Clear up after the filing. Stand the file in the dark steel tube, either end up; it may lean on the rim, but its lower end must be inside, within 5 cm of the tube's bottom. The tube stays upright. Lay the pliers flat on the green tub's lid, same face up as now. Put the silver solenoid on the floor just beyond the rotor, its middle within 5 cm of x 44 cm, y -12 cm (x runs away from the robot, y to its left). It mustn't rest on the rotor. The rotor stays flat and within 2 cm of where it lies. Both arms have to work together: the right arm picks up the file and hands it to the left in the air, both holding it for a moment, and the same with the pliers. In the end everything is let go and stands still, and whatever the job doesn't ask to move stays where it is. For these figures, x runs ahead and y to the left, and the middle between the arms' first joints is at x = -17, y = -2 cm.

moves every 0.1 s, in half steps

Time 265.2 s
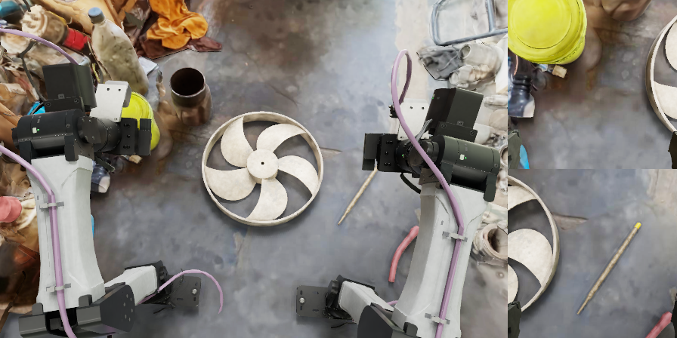C569 R570652317505587549600498494090 L437653327500588547600503493090

R504516502500506500500 L509500505506500495500
R508534503502514500500 L515500509511500493500
R517562504502524500487 L530500515521502486495
R521574508504532500487 L540494518528502481495
R519554512508530499493 L540486518528502481500
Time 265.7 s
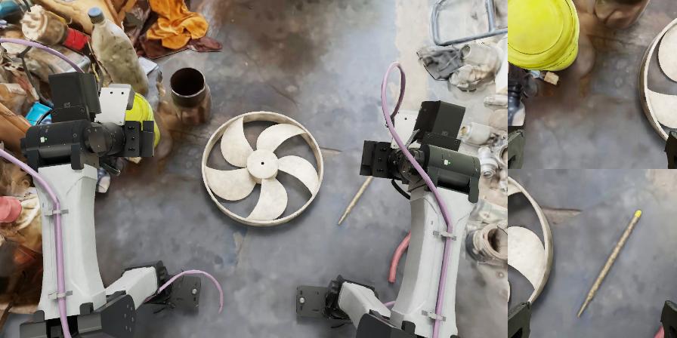C569 R571663317508588546599499485077 L440655328504585552600499494085

R522552518510534497490 L543482526532502479495
R526556519512536497490 L545484530534502476495
R526558515512536497494 L545488528532504477500
R528564517512540497490 L547482529536504476500
R528562521514540495491 L548476533538504476500
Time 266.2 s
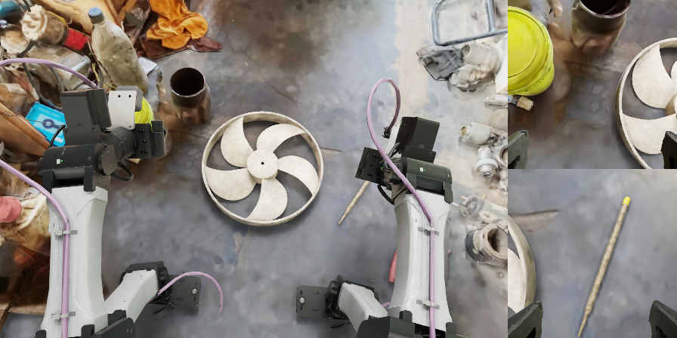C569 R575678318517588544594499467061 L447656331514575565599489492081

R526554519514538495495 L545476532536504476500
R528550517512536495492 L543474530534502478494
R526544519512534497492 L537474528532502481494
R524544518510530497500 L535474525530502481500
R517534512508524497500 L524474522525502485500
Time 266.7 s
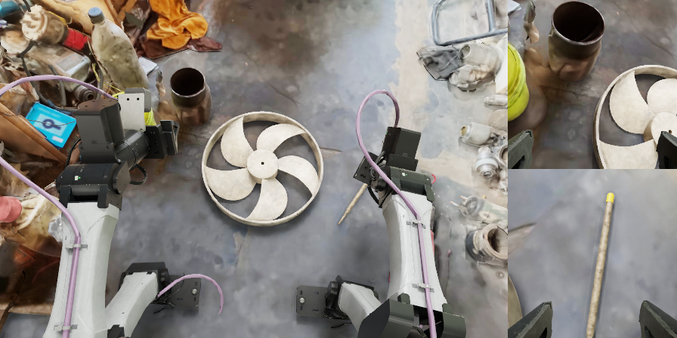C569 R578689320526586544587499450052 L453656335521563575597480489075

R515528511506520497495 L522474518523502488500
R513522509506518497495 L522476516521502490500
R513524507504516498500 L521480510519504490500
R510526501502514498500 L519480508517504490500
R508524501500512496500 L517480508515502490500
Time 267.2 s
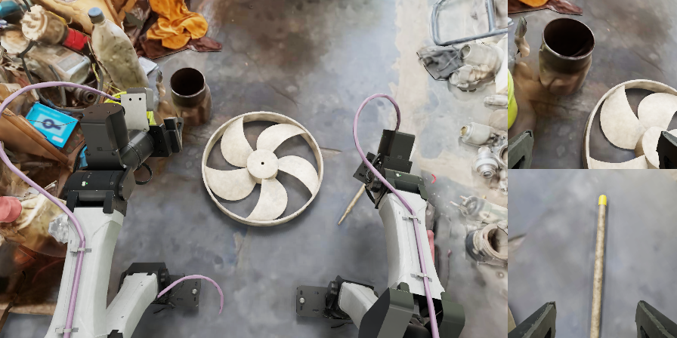C569 R580693322529585544583501444047 L455655337524556579596476488075

R508522501500512496500 L517480508515502492500
R508524501500512498500 L519482508513504493500
R508522499500512498500 L515482507514502495500
R508516497500510498500 L511482505512502495500
R506510495500508498500 L508484501510502497500
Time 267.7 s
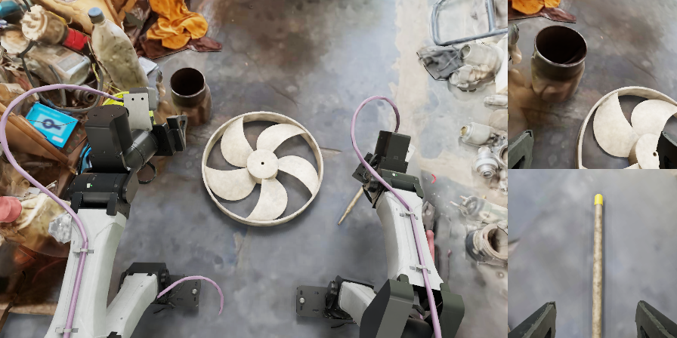C569 R580696322531585543580501440047 L457655338526552581596474486075

R504508496500506496500 L506484501508502497500
R503508494 L506486499508502497500
R503508494 L506488499508502497500
R503506494 L506488499506502497500
R503506494 L506488499506502497500
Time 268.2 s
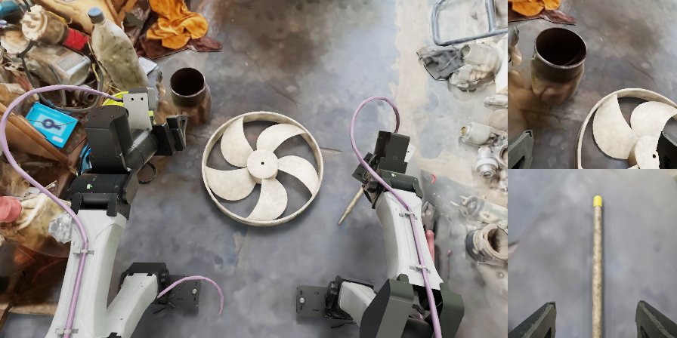C569 R581696323532584543579501439047 L457655338526552582595473486075

R503508494 L506488499506502497500
R503508494 L506486499506502499500
R503508494 L506486499506502499500
R503506494 L506486499506502499500
R503506494 L506486499506502499500
R501506494 L506486499506502499500
R502506496 L504488502506502499500
R500506496 L502490502
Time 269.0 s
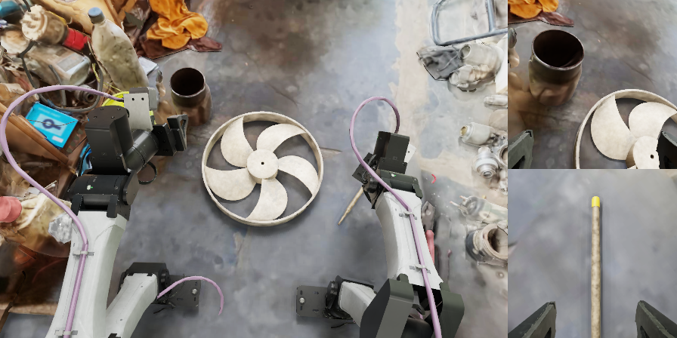C569 R581696322533584543579501439047 L458654338527550582595474485075

R500506496 L500492502
R500506496 L500496502
R501506494
R501506494
R502506496
R502504498
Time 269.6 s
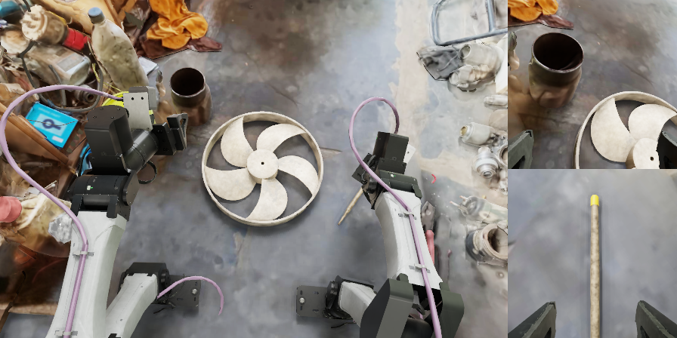C569 R581696322533584543579500438047 L458653338527550583595474485075

hold
R500504498
R500504498
R500504498
R500504498
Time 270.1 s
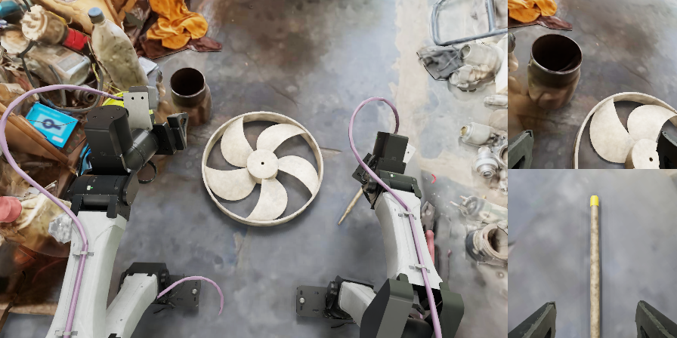C569 R581696322534584543579500438047 L458653338527549583595473485075

R500504498
R497520494496500502500
R495536490
R491560487494500505500
R488576485494500505500
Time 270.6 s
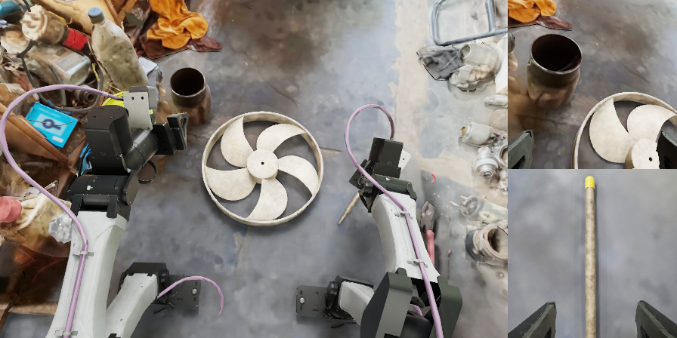C569 R580702320533586540578499438047 L458653338527549583595473484075

R489558495
R490556501502500504500
R493554507506502503500
R495558509506502503500
R497556508
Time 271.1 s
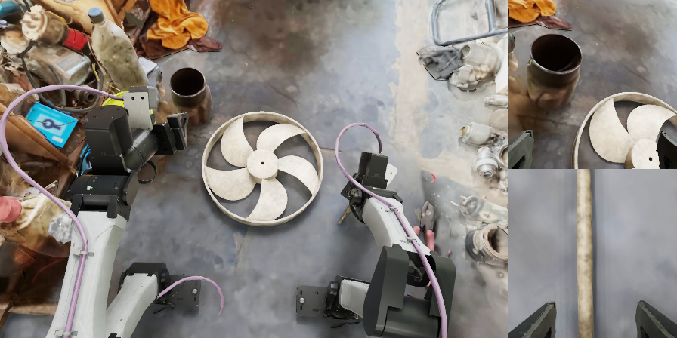C569 R578719316531588535578497437047 L458653338527549583595473484075

R500538516508500501500
R500526520510498501500
R500520520510498501500
R500518516508498501500
R499510512
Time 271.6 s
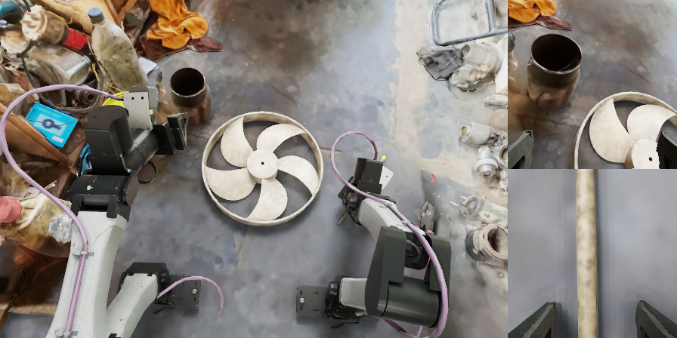C569 R579724318532587537578499437047 L458653338527549583595473484075

R497506508
R496506500500498502460
R496506498498498502460
R496506496496498502473
R495506494496498502489
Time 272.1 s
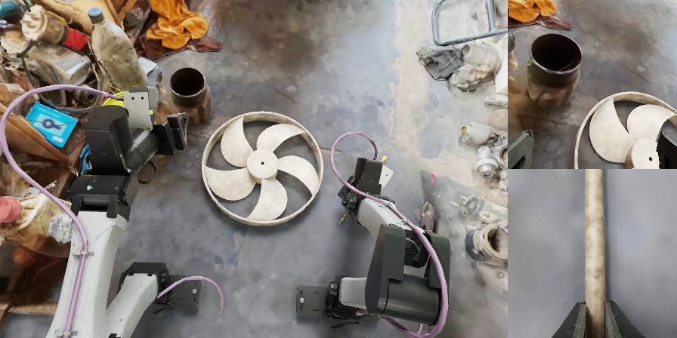C569 R579724319532586539578500437011 L458653338527549583595473484075

R495506494496498502490
R496506496496498502490
R497506494
R497506494
R495484494 L506502501498502498500
R495462494 L515502505495504494500
R494432497 L521504510491508493494
R492406505502496502490 L527504513487510491494
R491390513506494501490 L532500515487512491500
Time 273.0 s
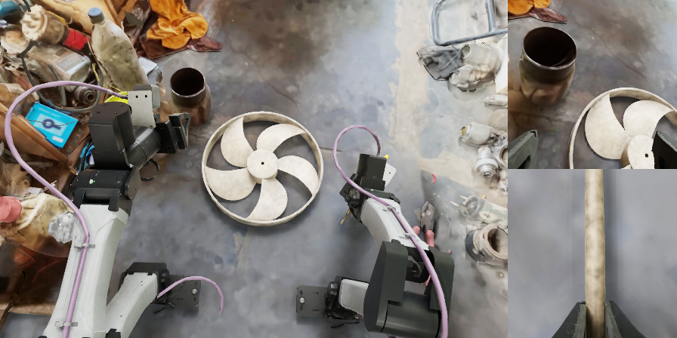C569 R578717318532587538578499437011 L460655340531552580594471483069

R481394512508490501490 L535494512487512489500
R469402509506484501490 L539492512487514487500
R459406508506480501490 L540496514485514487500
R469428507504484502490 L531498509487512489500
R459430514510478499490 L535498508485512489494
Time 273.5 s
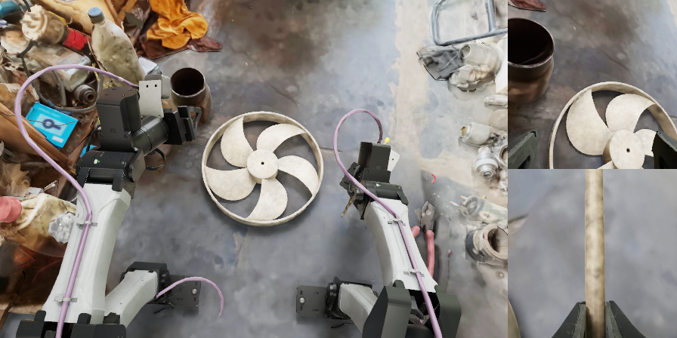C569 R573701320529584545582502443011 L466655342539555574591464478068

R446434518514472499490 L539498510483514488494
R438432522516468498490 L542496514482514486500
R433424533524464500490 L546502515480516486500
R429422537528462499490 L550504513478518484500
R439432534526468499490 L545500511480516486500
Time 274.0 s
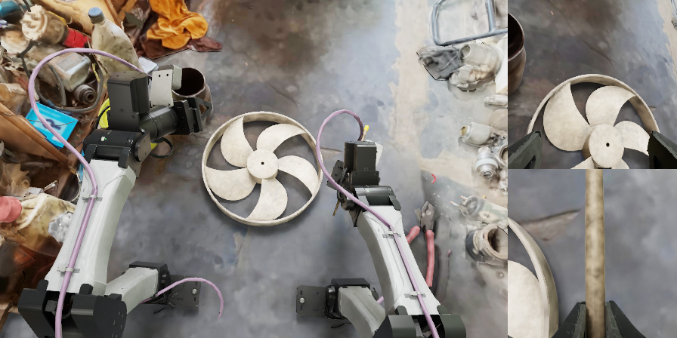C569 R561694322521581555592504460011 L473656346549559564586455475064

R436430539528466499490 L545502511480516486495
R432426545532464499490 L547502511478518484495
R438428543530466499490 L543500510480516486500
R432420545534464501490 L545502509480516486500
R428414548536462500490 L549504507478518484500
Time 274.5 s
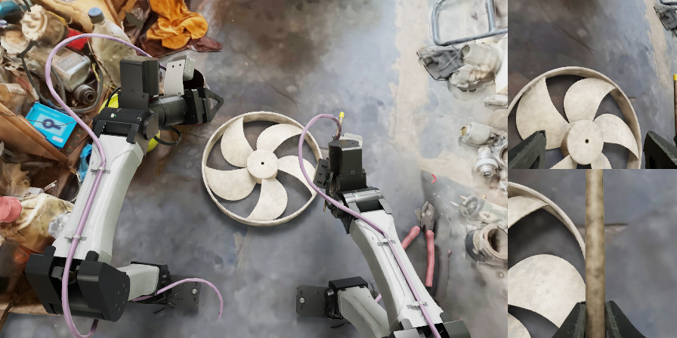C569 R550689326510576565598505479011 L480656349559560554580447472059

R434416545534466501490 L545500507480516486500
R428410548536464500490 L545504509478516486495
R424406548538462502490 L547504509476518486495
R430410545536466502490 L543502506480516486500
R426408546538464502490 L541504506478516486500
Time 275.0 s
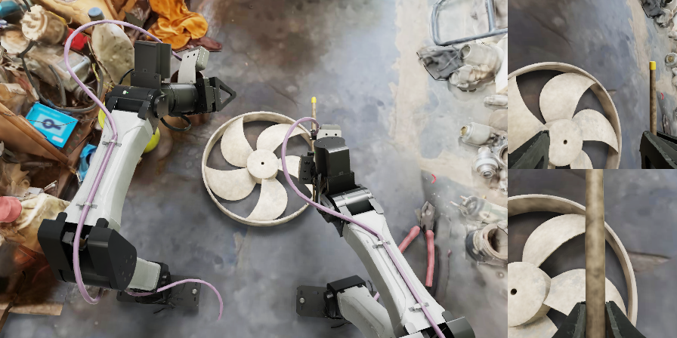C569 R538683330497568574600504500011 L487657353568560542573438471055

R421406548538460502490 L540506502478516486500
R428412544536464502490 L537502504481514488500
R426426544537464504490 L534504503481514490500
R430438541535466504490 L532504499481512490500
R437448537532468503490 L528502499485510491500
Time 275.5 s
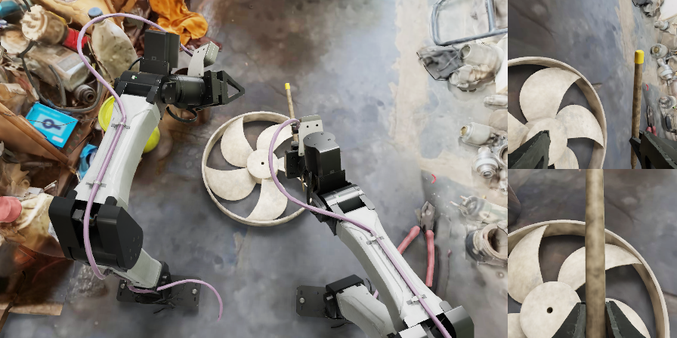C569 R526677336482558579598503520011 L492657355574559533567432470055

R447466530526474503490 L524504496485508493495
R458478522524478504490 L520504496487508493495
R466488520521482504490 L518504498487506495500
R470488517519484504490 L516504498489506495500
R472480517519484504490 L514504497489506495500
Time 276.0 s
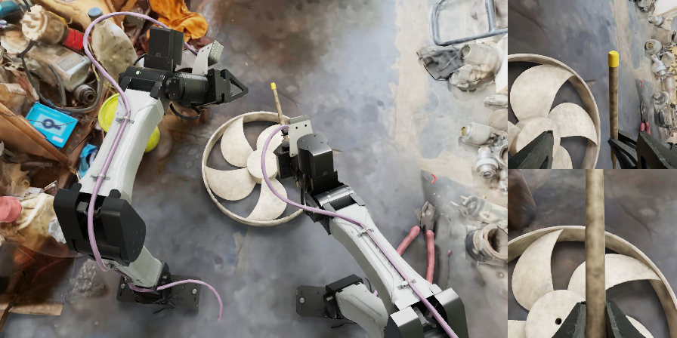C569 R522681338477555580596501527011 L494657356576558530565430471050

R474470517519486506490 L514504497489506495500
R475472515519488504490 L514504499490506497500
R477478514517488504490 L514504499490506497500
R477484512517488504490 L516504498489506495500
R481482512515490505490 L516506496489506495500
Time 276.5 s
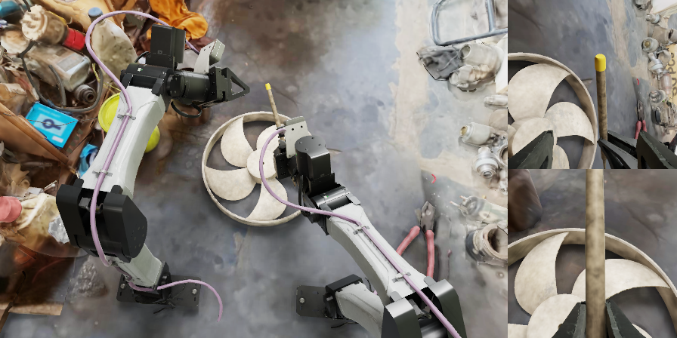C569 R520683339474552581595500531011 L495657356577558528564429471050

R483476510515492505490 L514504497492504497500
R483468512515492505490 L512504497492504497500
R483466510515492505490 L510502497492504497500
R485468510513492505490 L508502497492504499500
R487470509513492505490 L508504497492504499500
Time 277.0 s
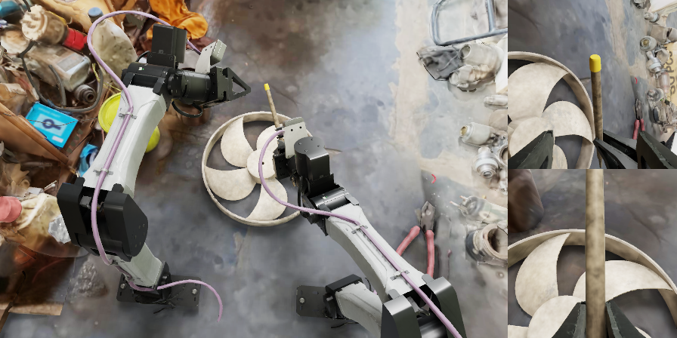C569 R519683339473551582595500531011 L496657356577557527563428471050

R487470509513492505490 L508504497492502499500
R487470509513492505490 L508506497492502499500
R489472507512494503490 L508506497494502499500
R489472507510494503490 L508506497494504499500
R489474507510494503490 L508506497494504499500
R489472507510494503490 L508506497494502499500
R489472507511494505490 L508506497494504499500
R487472507511492505490 L508506497494504499500
R487472507511492505490 L508506497494504499500
R489472507510494503490 L508506497494502499500
R489472509510494503490 L508506497494504499500
R489472509510494503490 L508506497494502499500
R489472507510494503490 L506506497494502499500
R489472507510494503490 L506504497494502499500
R489472507511494505490 L506504497494502499500
R489472507511494505490 L520514498494502499500
R489472507511492505490 L534524499492504499500
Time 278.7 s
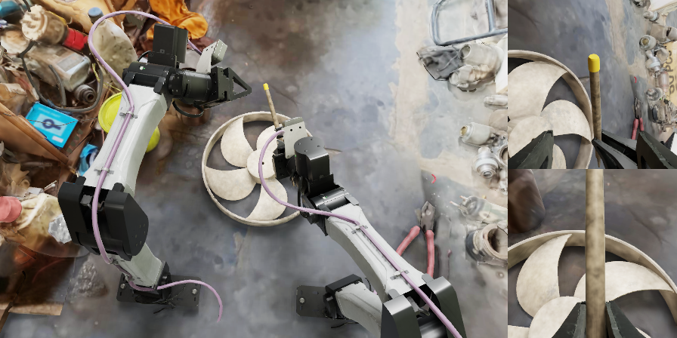C569 R519683339473551582595500532011 L497658356578557526563428471050

R489472507510494503490 L554540500490504499500
R489472507510494503490 L567558505488502501500
R489472509510494503490 L551556507490500501500
R489472507511494505490 L550556513492498503500
R489472507511494505490 L548554517494496503500
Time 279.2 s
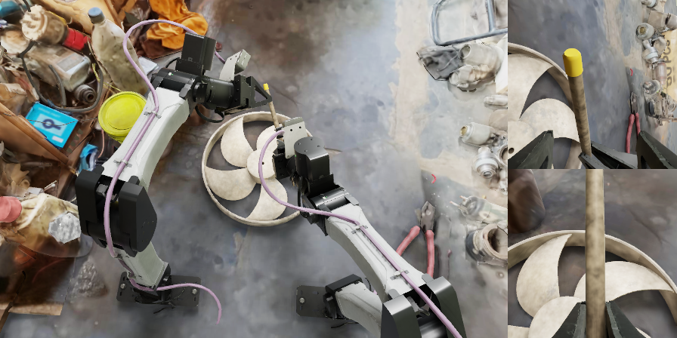C569 R519683339473551582595500532011 L509664355579558520561426472050

R489472507511494505490 L550552519494496503500
R489472507510494503490 L550554515494496503500
R489472507510494503490 L536546516494494503500
R489472507510494503490 L524536518496494502500
R491474507510494503490 L512526515498494502460
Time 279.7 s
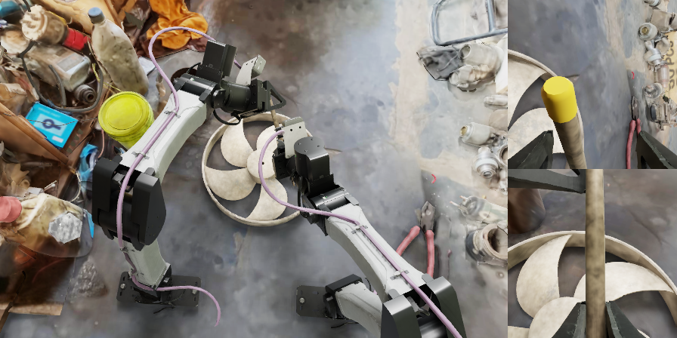C569 R519683339472551582595500532011 L517670356579558519561425473040

R491474507510494503490 L505522512498494504460
R491474507510494503490 L501520508498496504469
R488480503506492503490 L510510499496500500489
R488480503506492503490 L510510499496502500490
R488480503506492503490 L510510499496500500490
R488480503506492503490 L510510499496500500490
R488480503506492503490 L510510499
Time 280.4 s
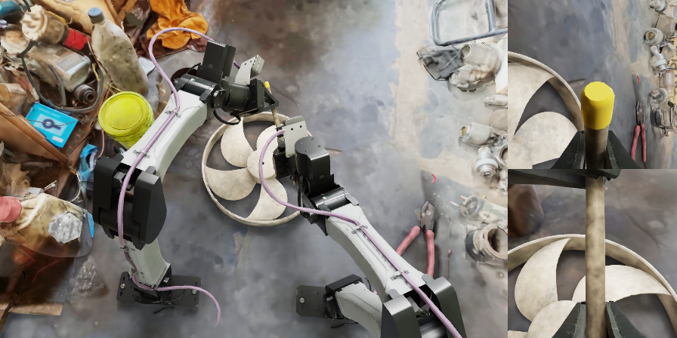C569 R519682340473549583595499531011 L516672357578559521563426474010

R488480503506492503490 L510510499
R488480503506494503490 L510510499
R486480503506494503490 L508510499
R486480503506494503530 L508510499
R486480503506494503530 L508510499
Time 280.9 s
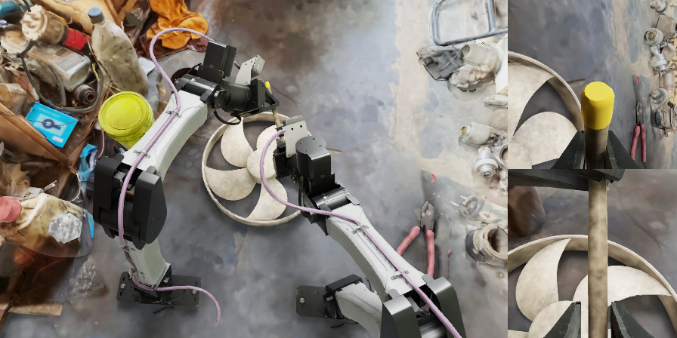C569 R519681340471549582594500533028 L517672357578559520563426475010

R488480503506496503523 L508508499
R496488502
R500492502 L496496504
R502494502 L496494504
R504494500 L496494504
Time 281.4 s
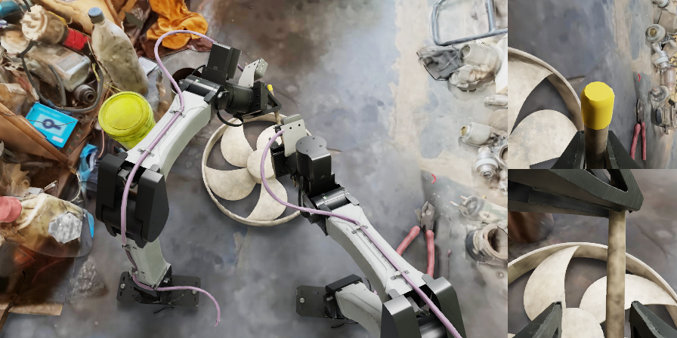C569 R517680340468546583594501535040 L518674357578560519563426475010

R510482483 L496494504
R517470468 L496494504
R537466448496506498500 L496494504
R556474438488508497500 L496494504
R566496437479510494500 L496494504
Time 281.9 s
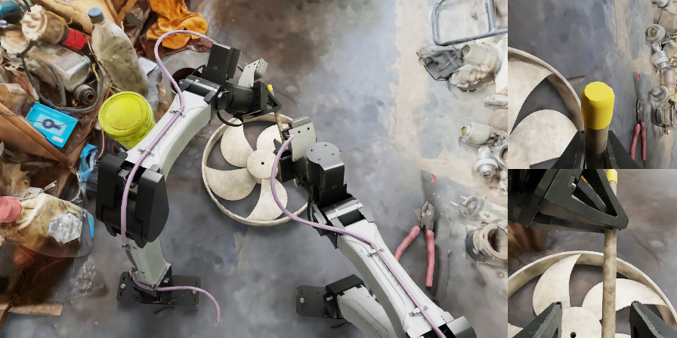C569 R521670334468542585594501535040 L518674357578560519563426475010

R579526446467514493500 L489484507506498501490
R586542453459514492500 L481474512508496503490
R590548459457514494500 L475466515513496505490
R567538465465510496500 L477464514513496505490
R560534462466508497500 L466450518517494508490
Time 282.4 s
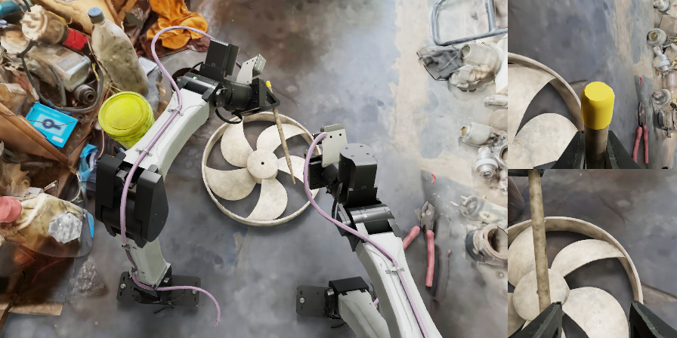C569 R537674328478557579597504524040 L516672358577561521564428474010

R564532459466508497500 L456436521521492512490
R578530458464512500500 L446422526526490513490
R563528463470508499500 L452430519523492512490
R556534460468506499506 L449426515524490514490
R560536460464506500506 L445420514526490515490
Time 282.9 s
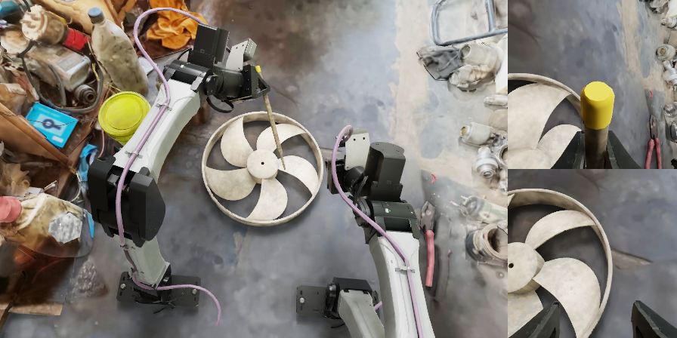C569 R551677324484568572598506516044 L510664364571563531570435471010

R574536456462510500500 L438408518530490517490
R556528462468508501500 L445416514526490513490
R552530458468506501500 L443418512526490513490
R556532456466506501500 L443418512526490515490
R572532454462510502500 L437412516530488517490
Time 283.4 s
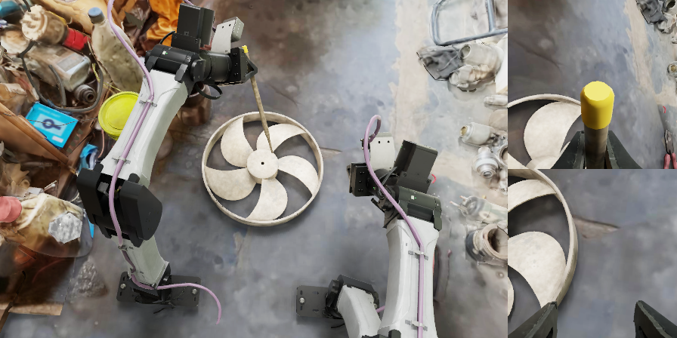C569 R566681320490578561600507506045 L502652369564563543576444468010

R556528460468508503500 L445424514526490515490
R550528457466506503500 L443434514526490515490
R554528454466506503500 L439438514526490517490
R568530453462508504500 L432432521528488519490
R552526456468508505500 L444438518526488517490
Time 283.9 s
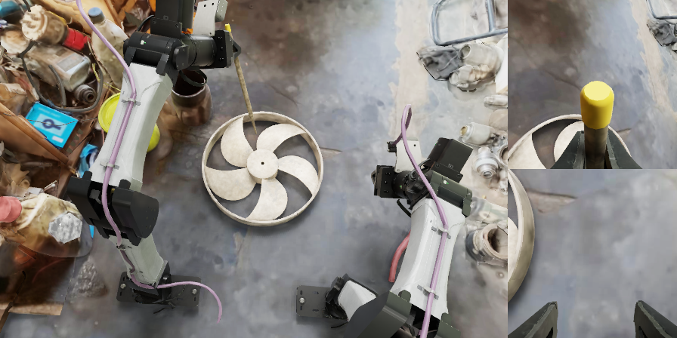C569 R581685316495587550600507497045 L493641374556561556582455465010

R549528453466508505505 L444446520526488517490
R553528450462510504505 L444460520524488520490
R569530449458512504500 L434458525528486521490
R553526452464510504500 L442456522526488517490
R551526449464510504500 L440452524532488517490
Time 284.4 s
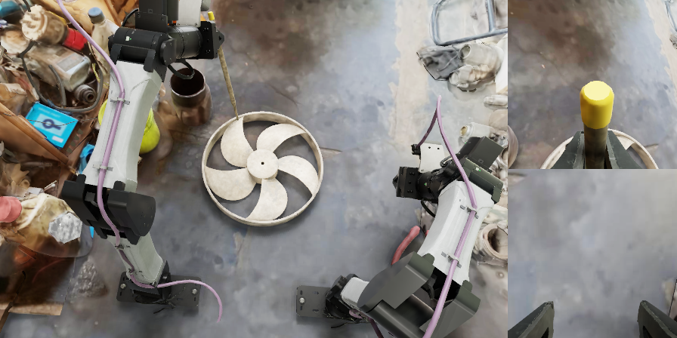C569 R594688313498592539599506489050 L485639378548560564588466467010

R552526442462510504500 L437446529536488518490
R561526446460512504500 L433442531540486520490
R568530441458514504500 L423442534542484522490
R560530440458514506500 L423442532544484522490
R543524445463510508500 L436442525540488520490
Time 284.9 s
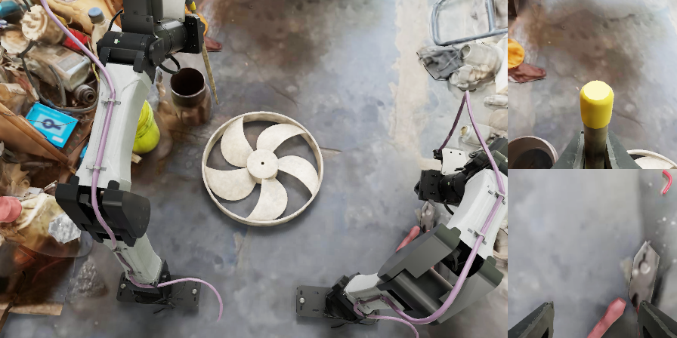C569 R609692309502597524598502480050 L473637385536554576593480470010

R535522446465510508500 L442440522538488518490
R527520449467508509500 L450438519538490516490
R523518449469508509500 L453440515536490514490
R511516453473508509500 L461444508529490511490
R503514455473506511500 L465442508529492511490
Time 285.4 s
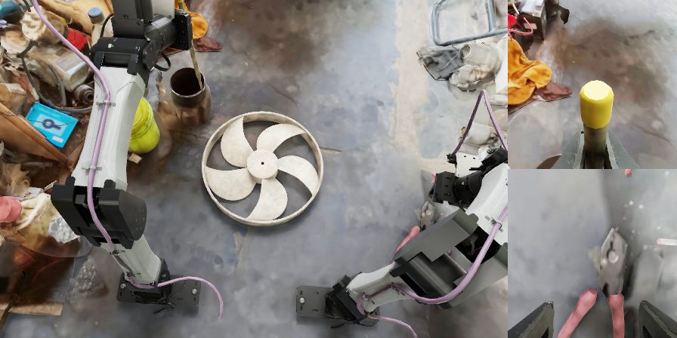C569 R618695306504599514597499476050 L466635389529548583595490472010

R502512458475506511500 L466442505527492511490
R504512459475506511500 L464446504525492511490
R500514458477506510500 L466448501523492510490
R498514458477506510500 L470452499523492508490
R498512460477506510500 L474454497521494508490
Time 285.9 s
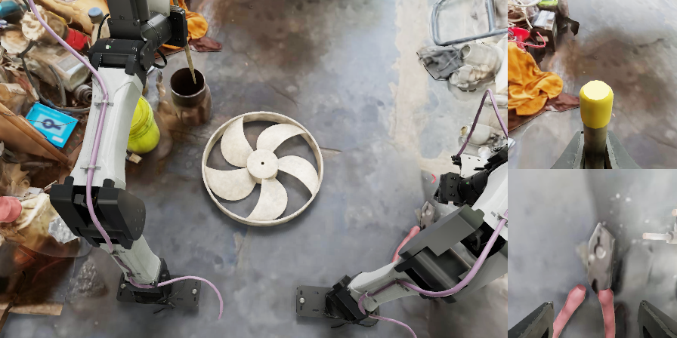C569 R621695304505599510596498474050 L463634391526544586596495473010

R500512460477506512500 L474452497521494508490
R496512462479506512500 L476448496521494506490
R490510463481504512500 L477450494519494506490
R484510463481504512500 L481454492517494504490
R482508466483502512500 L483456492515494505490
